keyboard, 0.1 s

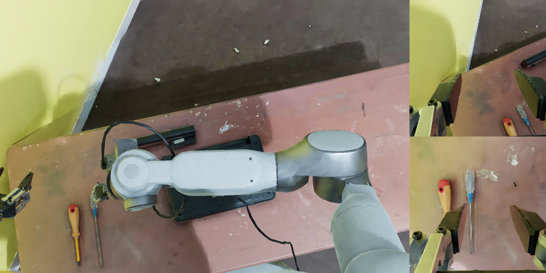R -223 1144 131, -32 95 -6, 93 32 18, 49. L -382 968 159, 11 71 70, 99 0 -16, 56. Camera 1238, 0 97 24, 100 0 0

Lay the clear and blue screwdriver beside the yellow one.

esc
